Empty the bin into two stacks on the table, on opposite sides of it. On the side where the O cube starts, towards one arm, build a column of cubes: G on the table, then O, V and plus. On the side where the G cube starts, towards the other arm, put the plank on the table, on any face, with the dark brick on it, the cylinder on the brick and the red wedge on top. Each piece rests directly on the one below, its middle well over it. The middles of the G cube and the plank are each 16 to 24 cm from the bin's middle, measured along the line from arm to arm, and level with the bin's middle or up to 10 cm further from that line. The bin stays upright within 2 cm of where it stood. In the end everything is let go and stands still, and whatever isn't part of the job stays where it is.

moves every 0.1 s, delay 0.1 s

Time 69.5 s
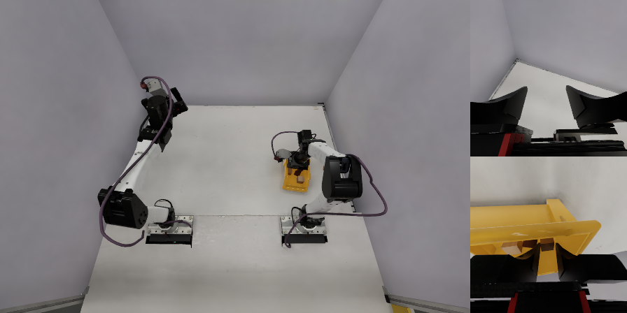C561 R585738367496599516512485598036 L429660404482520596595476522093

R500502498
R500501498
hold
hold
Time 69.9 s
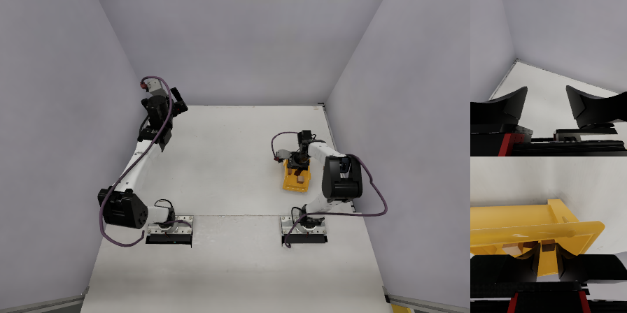C561 R585739366496599515512485598036 L429660404482520596595476522093

hold
R500500500500500501483
R500500500500500501483
R500500500500500501488
R499500500500500501489
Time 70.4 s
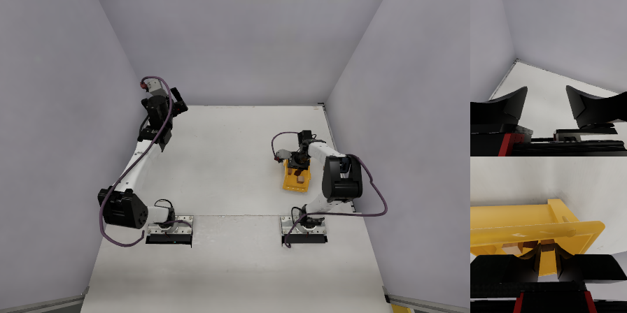C561 R586739366496599515512485598031 L429660404482520596595476522093

R499500500500500500489
R495482504502500500490
R492465507504500499490
R491448506504500499490
R492433506506500499490
R493424502505501499490
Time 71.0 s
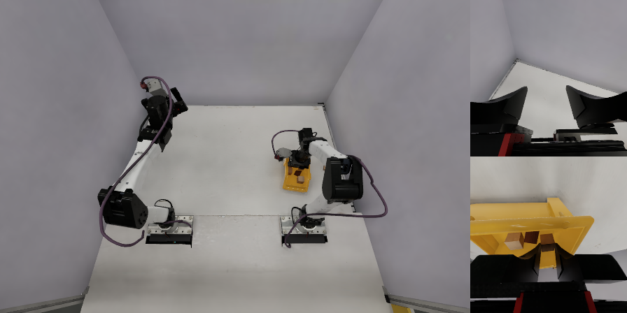C561 R585733367496599516511485598031 L429660404482520596595476522093

R495424494
R496425489
R497426486
R486440485495499499490
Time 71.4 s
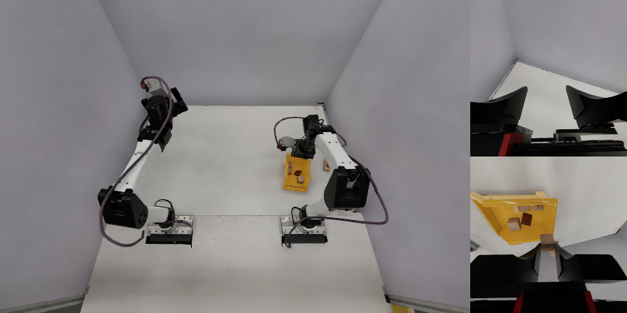C561 R584711370496598521511480597031 L429660404482520596595476522093

R475454485493496499490
R465482485493494499490
R461505487494494499490
R462521490495494499490
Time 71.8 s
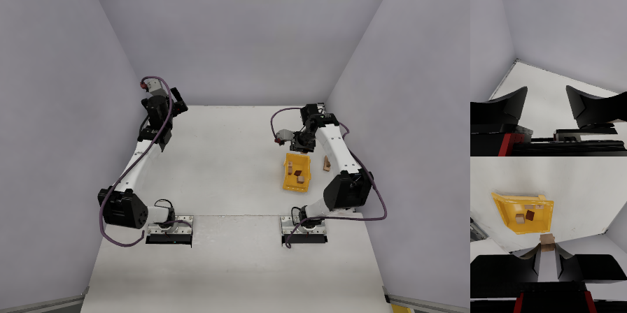C561 R577699369494598519504482598031 L429660404482520596595476522093

R473519494497497499490
R471518500500497499490
R468516504502497500490
R461518504503495500490
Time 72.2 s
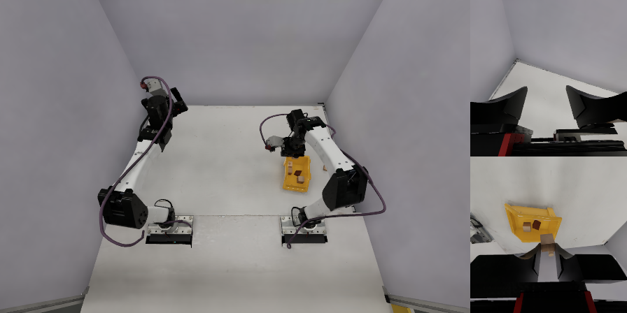C561 R568705366494599513497487599031 L429660404482520596595476522093

R456521503502494500490
R457521504502494500490
R458520505503495500490
R458520505503495500490
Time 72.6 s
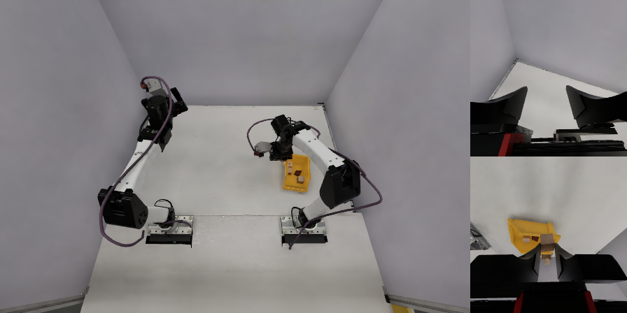C561 R555712365492599511487488598031 L429660404482520596595476522093

R457520505503494501490
R458520505503494501490
R456518506504494501490
R455516507505494502490
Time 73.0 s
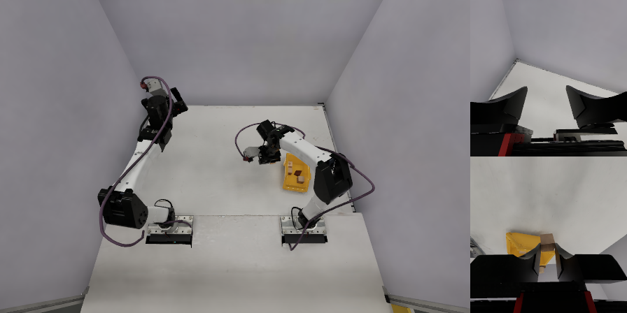C561 R543719366491599510478488597031 L429660404482520596595476522093

R455513508505495502490
R465507509505497503490
R474508508504498502490
R481508507504498502490
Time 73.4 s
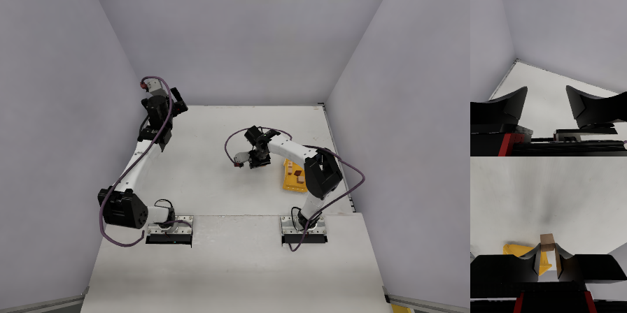C561 R532726366491599509470488595031 L429660404482520596595476522093

R483509505504497502490
R485511502503496501490
R488511500502496501490
R491510499501497500490
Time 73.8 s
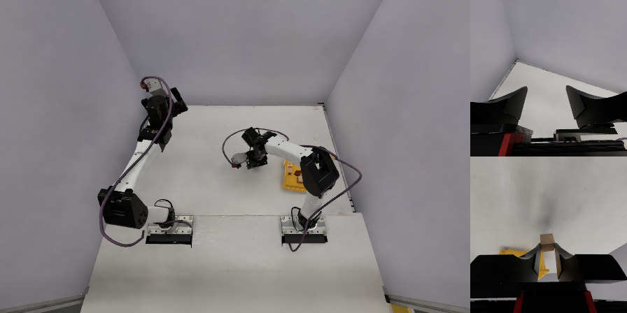C561 R529729367489599511468486594031 L429660404482520596595476522093

R492509500
R493508500
R493508500
R495508500
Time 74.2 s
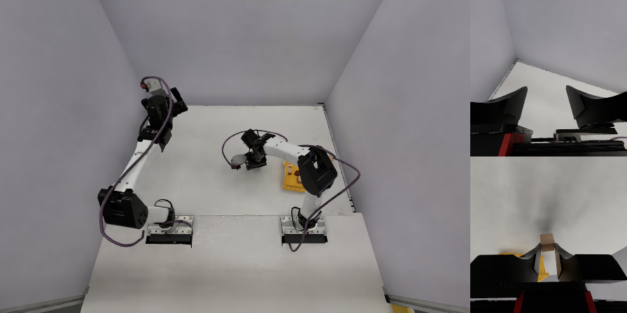C561 R529732367489599511468486594031 L429660404482520596595476522093

R495507501501499501490
R495505501
R495502501
R495501500
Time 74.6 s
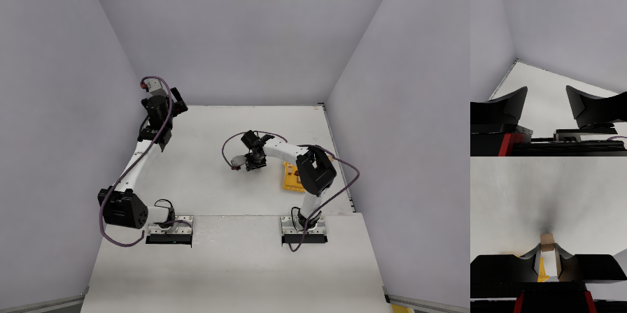C561 R529734367489599511468486594031 L429660404482520596595476522093

R495501499
R495501499
R495500498
R497500499
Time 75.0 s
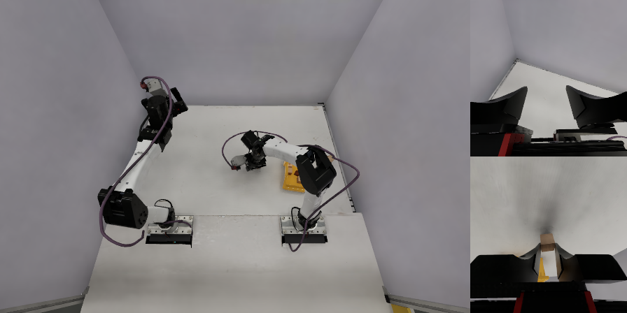C561 R529734367489599511468486594031 L429660404482520596595476522093

R497500499
R497500499
R498500499
hold
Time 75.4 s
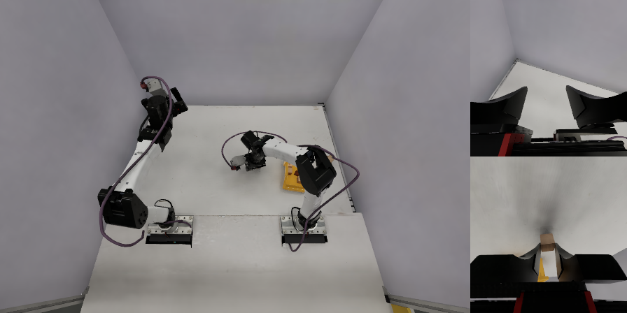C561 R528734367488599511467485593031 L429660404482520596595476522093

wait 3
R501504501
R501509502
R501513502
R501514502
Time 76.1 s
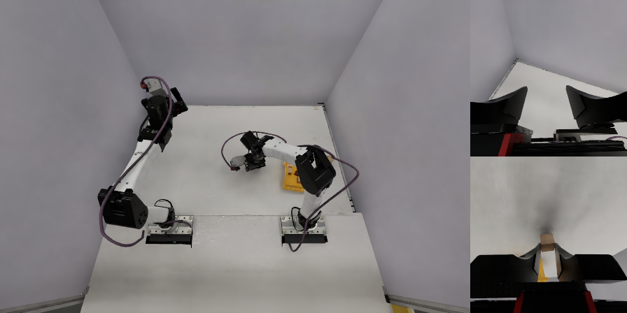C561 R528735367488599511467485593031 L429660404482520596595476522093

R501509502
R500504503
R500500503
R501500503
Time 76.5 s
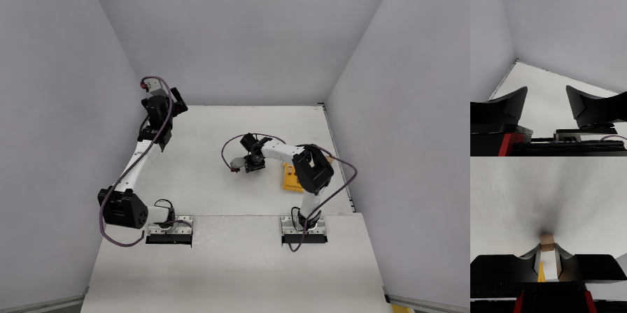C561 R528738367489599511467486593031 L429660404482520596595476522093

R501500502
R501500502
R501501501
R501502500
R500504500
R500504500
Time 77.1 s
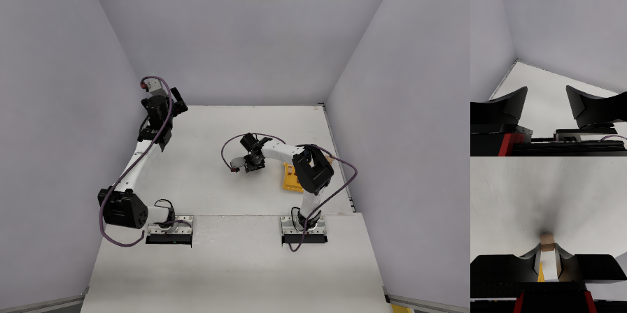C561 R528738368488599511466485593031 L429660404482520596595476522093

R500503500500501501517
R500502500500501501517
R500501500500500501515
hold
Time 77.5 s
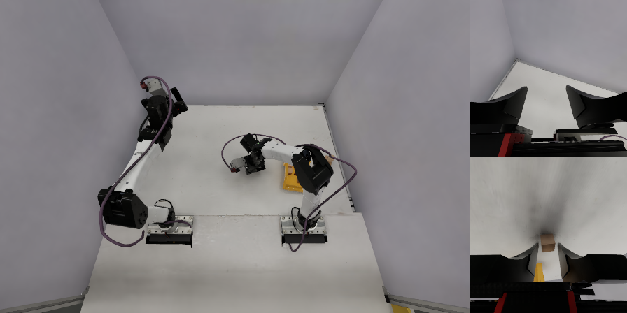C561 R528740367488599511466485593046 L429660404482520596595476522093

hold
hold
hold
R500478502501501501500
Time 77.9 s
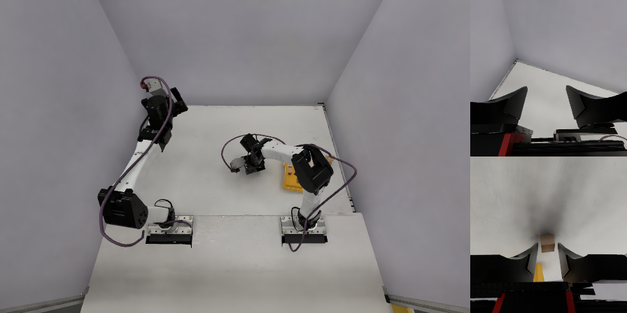C561 R527740367488599511466485593047 L429660404482520596595476522093

R499456505503501503500
R503438504503501503500
R505421505505502505500
R519431498503505506500
R534451489499507506500
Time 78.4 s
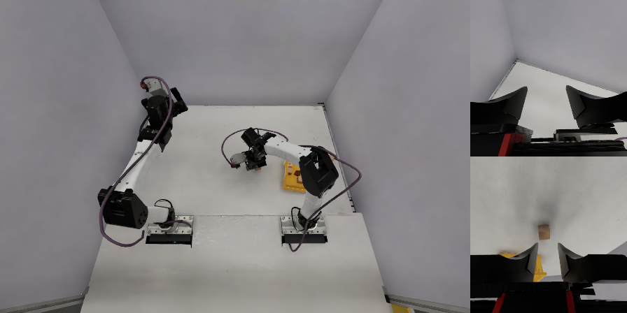C561 R528727369485598514468482593047 L429660404482520596595476522093

R545471481495509506500
R537485482494507504500
R535488481494506505493
R533485483495506508493
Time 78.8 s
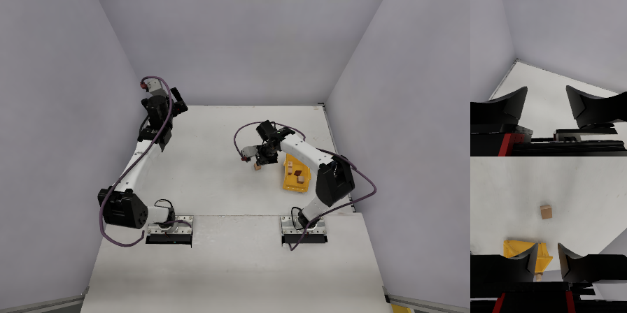C561 R539717366480597514478482596046 L429660404482520596595476522093

R540482483496508510495
R530482487498506508500
R528482486498506508500
R527484484497505509500
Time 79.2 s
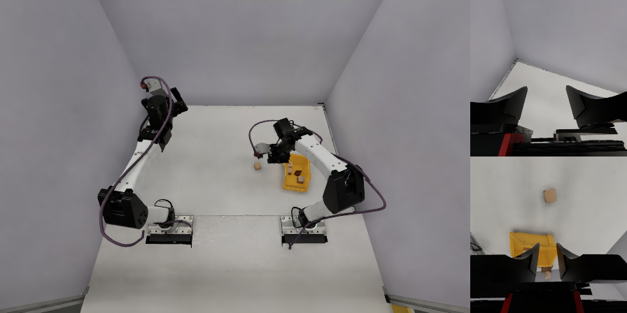C561 R551713364475596514489483598040 L429660404482520596595476522093

R535484482495507510500
R529486485497506508500
R526487484497505509500
R527489483497505510500
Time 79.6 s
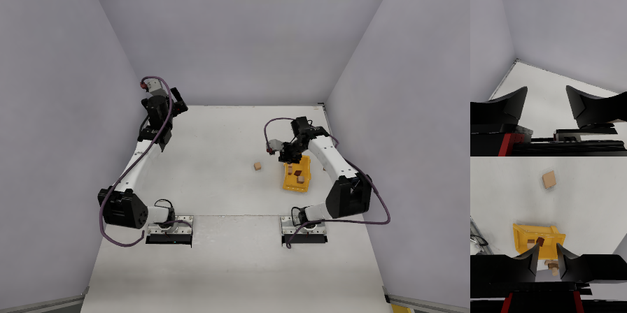C561 R562710362469594514500485599040 L429660404482520596595476522093

R531490482496507511500
R525501486496506509500
R508511489496502508500
R496518493497499506500
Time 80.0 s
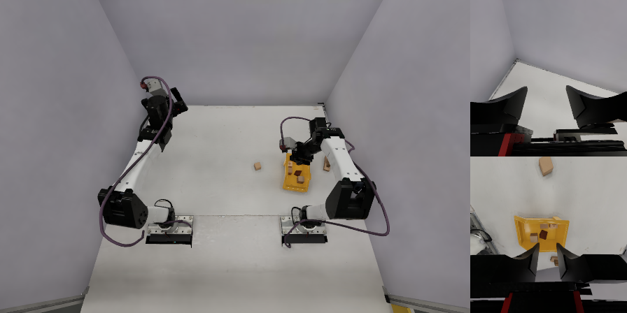C561 R572709359463592515511488599040 L429660404482520596595476522093

R495518497498499505500
R497514503500500504500
R498512505500501504500
R499508505500501503500
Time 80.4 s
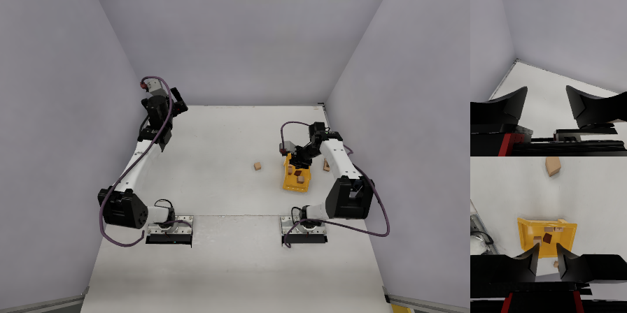C561 R571715357460591512510491599040 L429660404482520596595476522093

R498508503
R498508502
R498508500
R498508500
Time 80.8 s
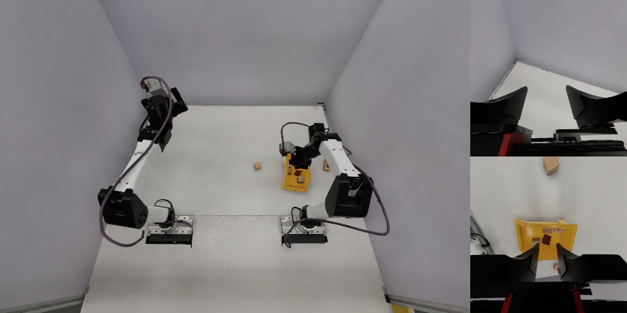C561 R571717358459590513511491599040 L429660404482520596595476522093

R498507501
R498505501
R498503500
hold
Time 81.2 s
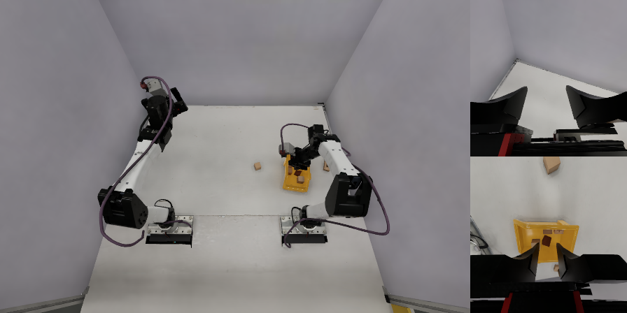C561 R571719359459590513511491599040 L429660404482520596595476522093

R498500499
R498500499
R498500499
R498500499
hold
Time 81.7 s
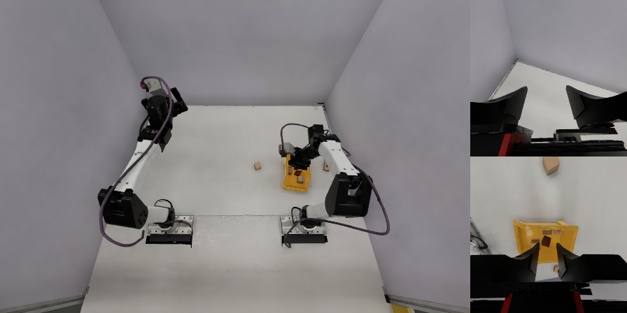C561 R571719359459590513511490599040 L429660404482520596595476522093

hold
hold
hold
R500507500499500504500
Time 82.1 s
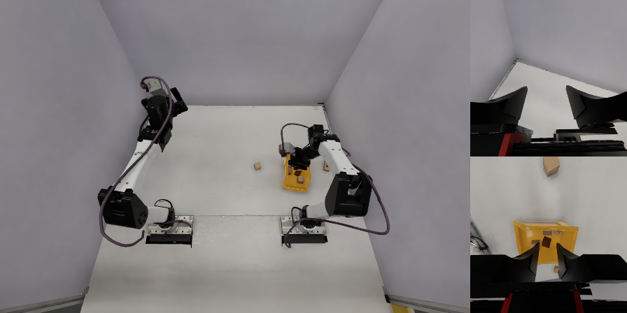C561 R571720359458590513511491599040 L429660404482520596595476522093

R499514500498500508500
R499522501497500511500
R497524502498499511500
R495519505500499510500
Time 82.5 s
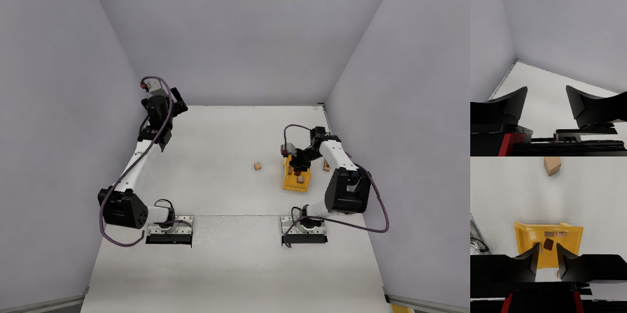C561 R572724358452587510513496599040 L429660404482520596595476522093

R495514506502499507500
R495511506503499504500
R496510505503499502500
R498510503503499502500
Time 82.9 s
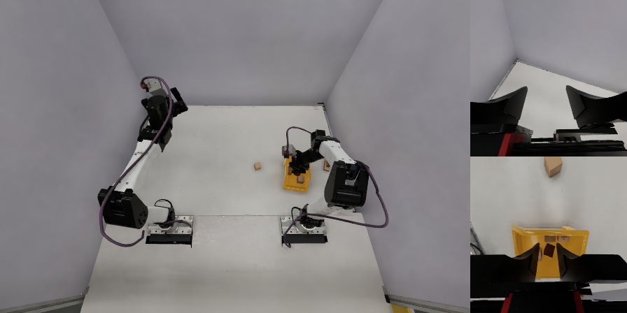C561 R571729358446584509514498599040 L429660404482520596595476522093

R498510503
R499508503
R499507503
R499506503
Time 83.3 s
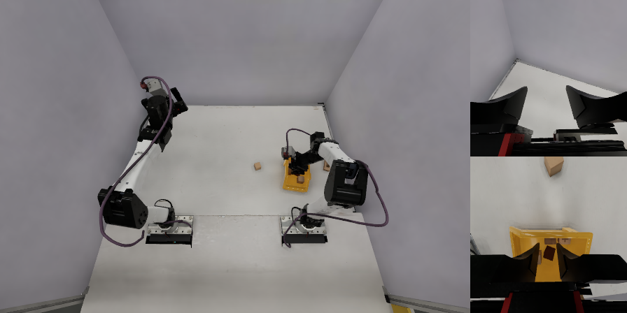C561 R570732358445583509514498599040 L429660404482520596595476522093

R499504502
R499503502
R499501502
R499501501
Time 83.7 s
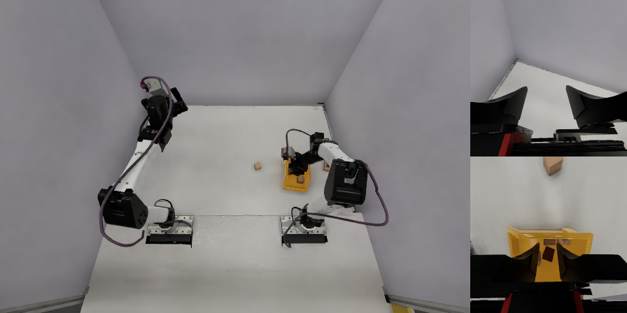C561 R570733359445583510513497599040 L429660404482520596595476522093

hold
hold
R499505501
R499509500
R500512500
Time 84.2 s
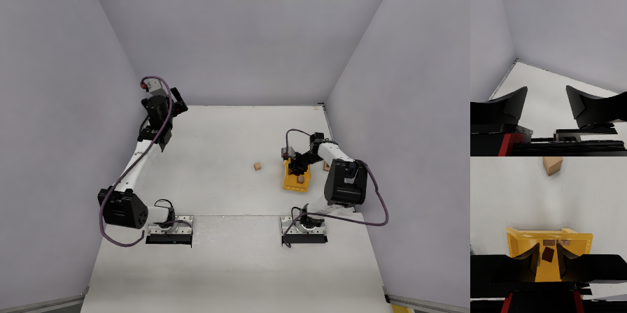C561 R570733359445583510513496599040 L429660404482520596595476522093

R500512501
R500509502
R500510501
R500510500
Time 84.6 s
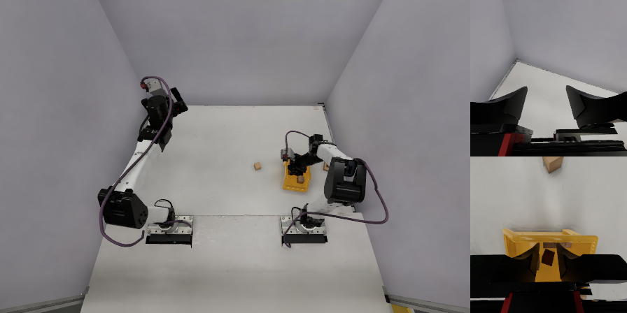C561 R570737359445583510513496599040 L429660404482520596595476522093

R500508502
R500506502
R501505502
R500503501
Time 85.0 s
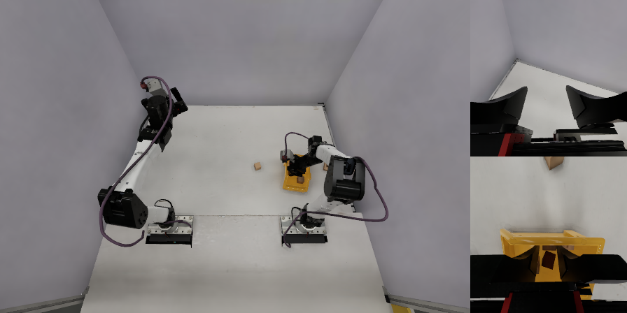C561 R570739359445583510513496599040 L429660404482520596595476522093

R500502501
hold
hold
hold
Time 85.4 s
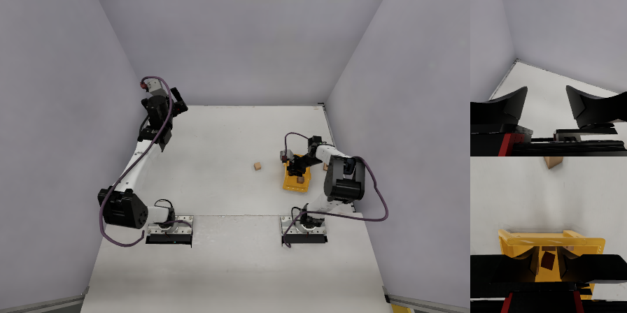C561 R570740359445583511513496599040 L429660404482520596595476522093

hold
R500501499499500499478
R500501499499500499478
R500501499499500499485
R500500499499500499489
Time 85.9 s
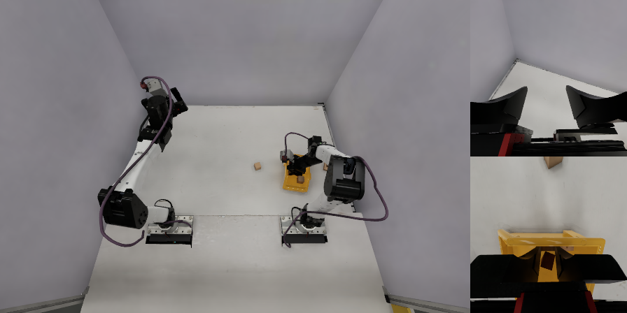C561 R570740360445583511513496599031 L429660404482520596595476522093

R501500499499500499489
R501500499499500499489
R504484502502500499490
R507467505504500499490
R508451505505500498490
R509436506506500498490
R508427503506500498490
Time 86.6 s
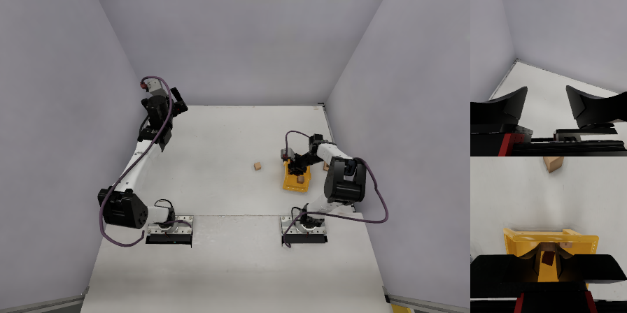C561 R571734360445583511513496599031 L429660404482520596595476522093

R506426495
R500427489500498499490
R495428486498496499490
R482452492498493500490
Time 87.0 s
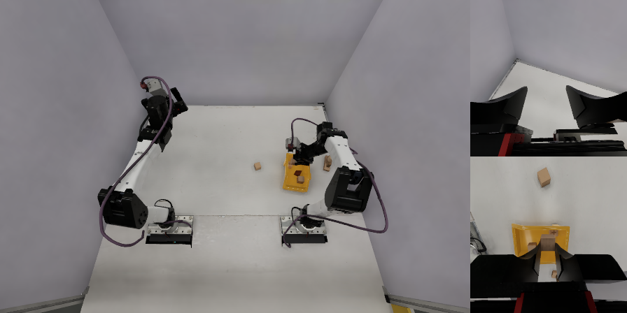C561 R572713362445582515513491599031 L429660404482520596595476522093

R469477497497490500490
R461498501496488500490
R459507505496488500490
R461509512499489500490
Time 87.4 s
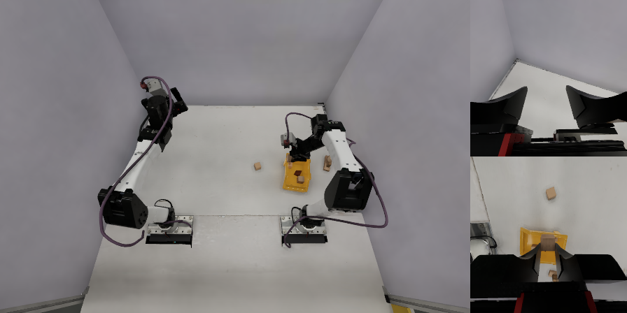C561 R563707361444583505501495600031 L429660404482520596595476522093

R462507516502490500490
R460506519505490500490
R459506521506490500490
R459506522506490501490
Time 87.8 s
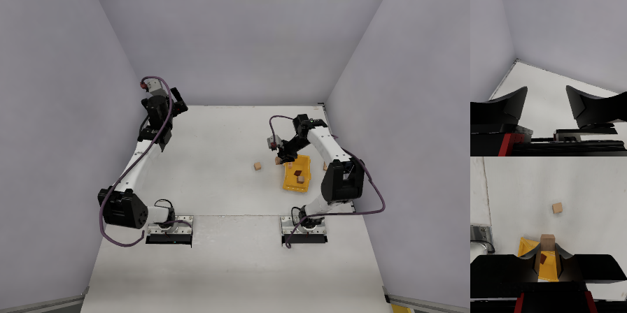C561 R550713362444582494488499599031 L429660404482520596595476522093

R458506523506489501490
R458507524506489501490
R460506522506490501490
R471501518506493501490
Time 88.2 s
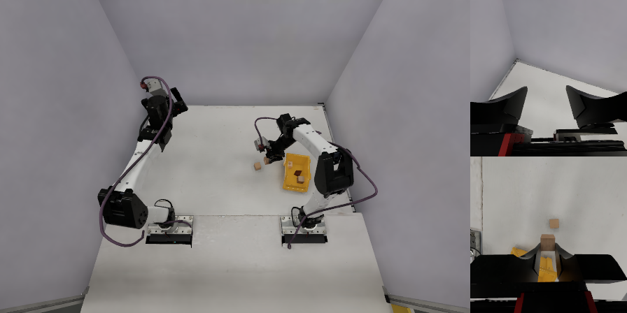C561 R537718365445582486474499597031 L429660404482520596595476522093

R480504515505495501490
R486505513505495501490
R488509512504495501490
R487509511505494501490
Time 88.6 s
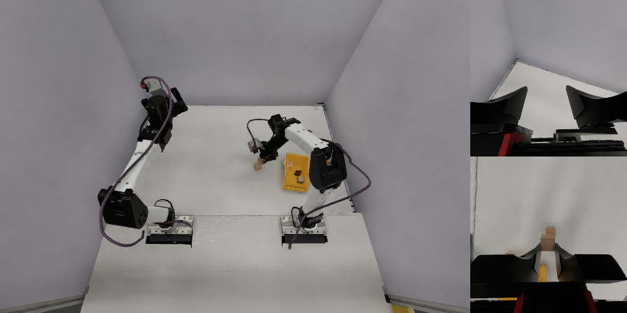C561 R532722367446582483469499595031 L429660404482520596595476522093

R489504510505495502490
R492501509505496502490
R495502507505497501490
R497503505504497501490
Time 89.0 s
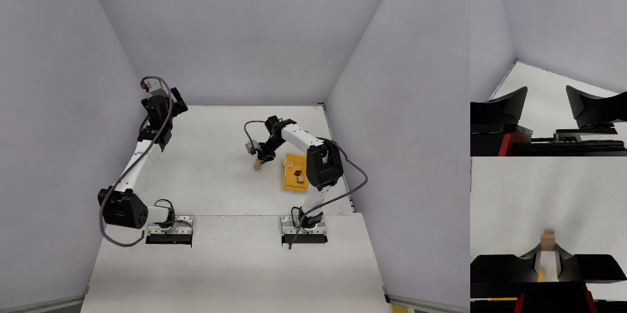C561 R530725367446582482466499594031 L429660404482520596595476522093

R497505503503497501490
R500507502
R501508502502499500490
R501505503
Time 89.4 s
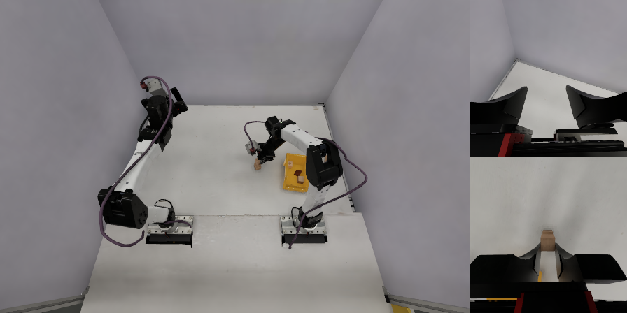C561 R530727368446582482465498594030 L429660404482520596595476522093

R500502503
R500500504
R500500503
R500500502
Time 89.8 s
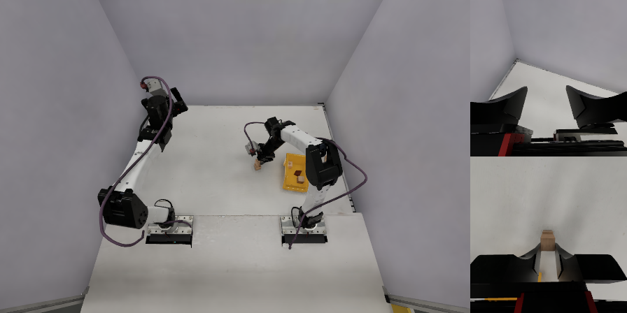C561 R530728368446582482465497594030 L429660404482520596595476522093

R500500502
R501499502
R501499502
hold
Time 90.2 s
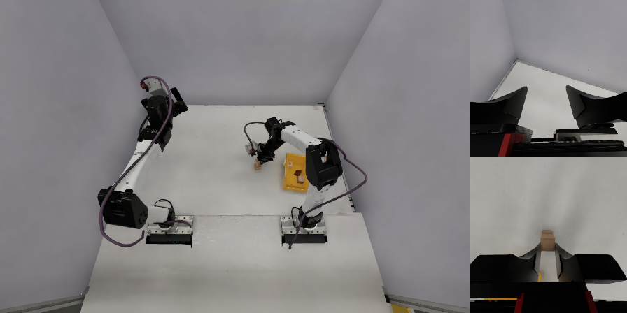C561 R530728368446582483465497594030 L429660404482520596595476522093

hold
hold
hold
hold
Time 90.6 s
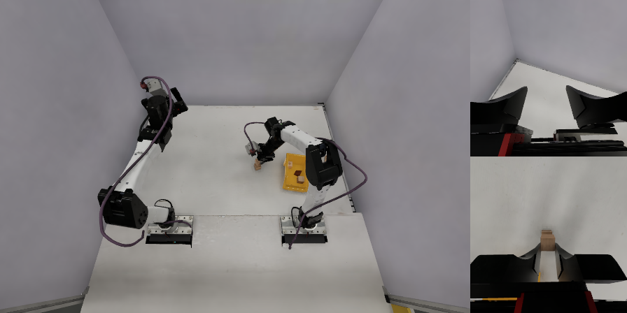C561 R530728369446583483465496593030 L429660404482520596595476522093

R500503499
R499508499499500500490
R499512499
R498514500
R498513500
R498510500
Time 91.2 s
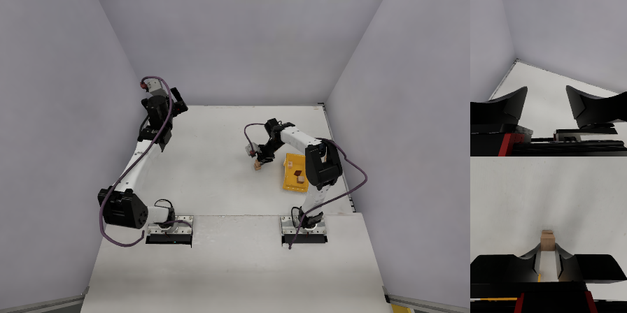C561 R530730368446583483465496593030 L429660404482520596595476522093

R498506501
R498504501
R498504500
R499503499
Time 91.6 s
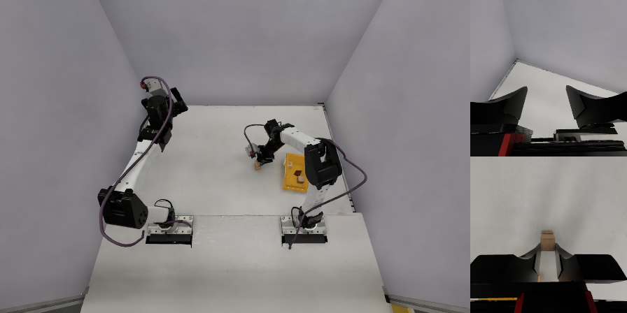C561 R530732368446583483465496593030 L429660404482520596595476522093

R499505499
R499506499
R499505500499501501517
R499504499499501501517
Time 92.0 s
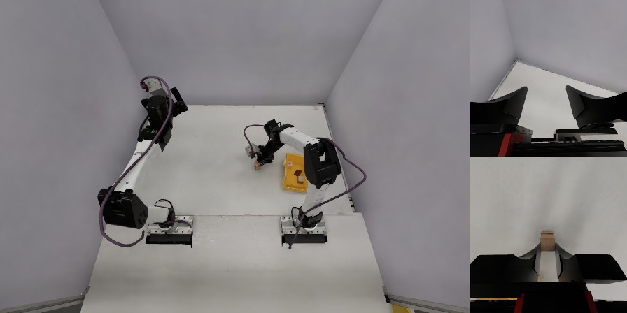C561 R530733368446583483465496593031 L429660404482520596595476522093

R499503499499501501515
R499502498
hold
R499500498
